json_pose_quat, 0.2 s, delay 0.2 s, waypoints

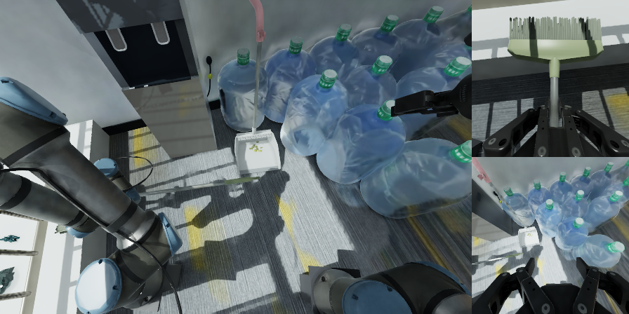R 381 -375 726, 49 1 -87, 2 -100 0, 88. L 296 595 189, -11 43 -90, 97 23 -1, 23. Camera 75 -31 1065, 47 7 -88, 7 -100 -5
{"right": {"position": [0.381, -0.375, 0.726], "rotation": [0.002, -0.967, -0.007, -0.253], "gripper": 0.088}, "left": {"position": [0.296, 0.595, 0.189], "rotation": [0.179, -0.605, -0.764, -0.137], "gripper": 0.023}}

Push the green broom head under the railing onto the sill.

{"left": {"position": [0.281, 0.659, 0.184], "rotation": [0.187, -0.608, -0.759, -0.141], "gripper": 0.000}}
